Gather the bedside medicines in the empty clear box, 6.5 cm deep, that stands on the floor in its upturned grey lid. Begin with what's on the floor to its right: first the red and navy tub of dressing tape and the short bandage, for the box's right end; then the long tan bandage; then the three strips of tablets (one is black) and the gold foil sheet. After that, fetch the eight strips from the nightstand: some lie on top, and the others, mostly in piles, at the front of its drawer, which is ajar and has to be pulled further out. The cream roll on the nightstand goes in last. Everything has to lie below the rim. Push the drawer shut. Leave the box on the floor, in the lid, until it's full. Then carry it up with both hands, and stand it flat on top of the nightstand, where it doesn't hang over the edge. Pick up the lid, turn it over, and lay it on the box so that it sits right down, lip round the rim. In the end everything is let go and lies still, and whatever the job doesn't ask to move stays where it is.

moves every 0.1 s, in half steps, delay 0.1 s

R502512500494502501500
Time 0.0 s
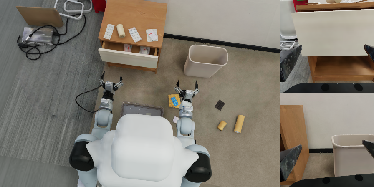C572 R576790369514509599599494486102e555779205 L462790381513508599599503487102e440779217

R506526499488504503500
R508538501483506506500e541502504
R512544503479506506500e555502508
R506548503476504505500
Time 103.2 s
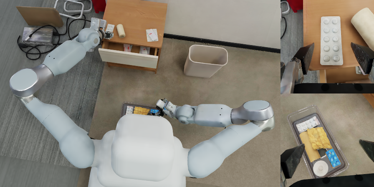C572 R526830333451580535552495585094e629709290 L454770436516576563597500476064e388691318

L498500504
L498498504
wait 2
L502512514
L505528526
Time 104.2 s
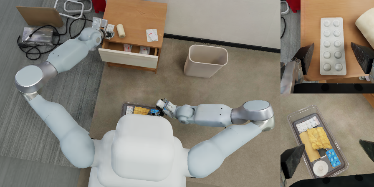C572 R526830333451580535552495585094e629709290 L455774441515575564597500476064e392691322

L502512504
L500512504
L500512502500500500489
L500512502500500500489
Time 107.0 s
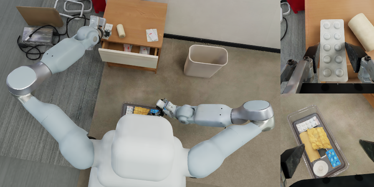C572 R526830333451580535552495585094e629709290 L454764435516575564597500476043e388684317

L509504453
L512504442
L517504436e479490474
L519504434e481490474
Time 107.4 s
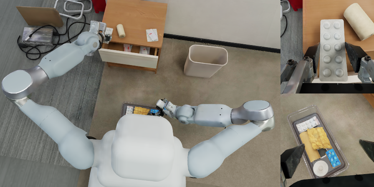C572 R526830333451580535552495585094e629709290 L455765425516575564597500477043e384683312

L517506432
L515506432
L516506430500500500490
L517504432
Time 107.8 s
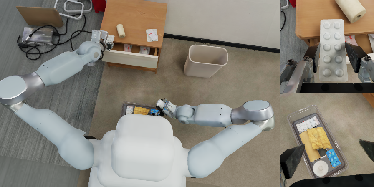C572 R526830333451580535552495585094e629709290 L457765413515575564597500477043e380683307

L518504430
L517504432
L517508432
L517510434
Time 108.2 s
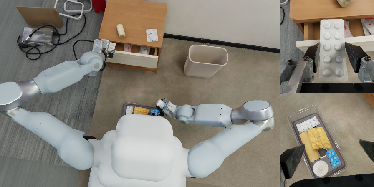C572 R526830333451580535552495585094e629709290 L460766401515575564597500477043e377684303

L517520436498500500490
L517526438
L516542444e494526497
L514552448e496530502
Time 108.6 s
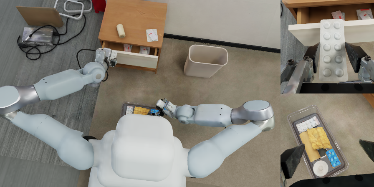C572 R526830333451580535552495585094e629709290 L463770390515575565597500478043e375687301

L515556454498498500490
L515556458
L515562456
L513562456
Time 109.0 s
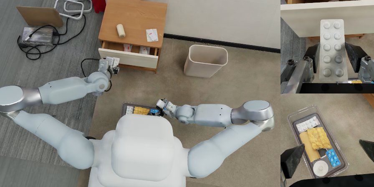C572 R526830333451580535552495585094e629709290 L465779384514575565598500479043e376690303

L513562456
L515560458498500500490
L513562456e513534523
L513562456e512538521
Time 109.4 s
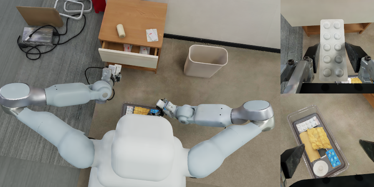C572 R526830333451580535552495585094e629709290 L467791376513574565598500480043e378695307

L513560456496498500490
L515558458
L515560458
L513560458
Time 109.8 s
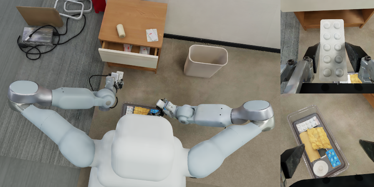C572 R526830333451580535552495585094e629709290 L470802370513575565598500481043e382701312

L512560460
L510560461498498500490e518550518
L508562459e518554516
L512560458
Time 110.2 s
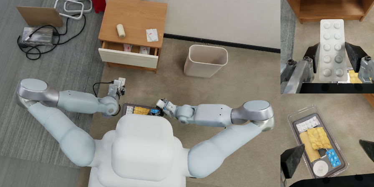C572 R526830333451580535552495585094e629709290 L472813363512575565598500482043e386708317

L512558462
L510560461498498502490
L508560461
L512560458e525556507
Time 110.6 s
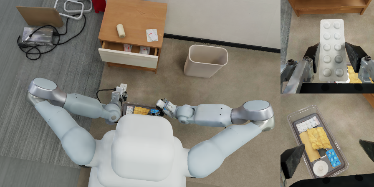C572 R526830333451580535552495585094e629709290 L475823356512575565598500482043e391717320

L508560461e520558502
L510560461
L512558462498498500490
L510558463
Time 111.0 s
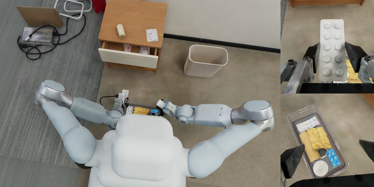C572 R526830333451580535552495585094e629709290 L477834350511575565599500483043e396727321

L510558461
L508560461498498502490e516566480
L510560461e511570473
L510560461
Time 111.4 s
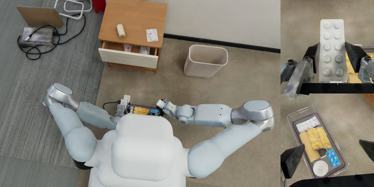C572 R526830333451580535552495585094e629709290 L479845343510575565599501484043e401737320

L510558465500498500490
L508558467
L505564473e506558461
L502566480e499558452
